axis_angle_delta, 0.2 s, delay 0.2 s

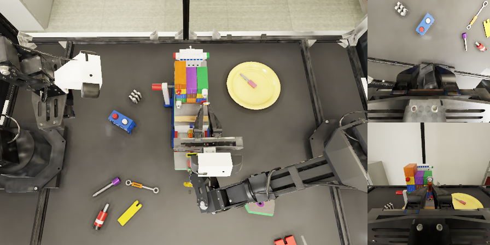R 76 -42 199, 100 1 9, 1 -100 0, 9. L 79 276 198, 1 0 -100, -98 -18 -1, 27. Camera -119 9 684, 32 0 -95, -1 -100 -1

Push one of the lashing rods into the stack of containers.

right position: 0.5 0.1 0.7; rotation: -0.77 0.56 -0.29 1.9; gripper: 0.0
left position: 0.0 0.0 0.0; gripper: 2.6
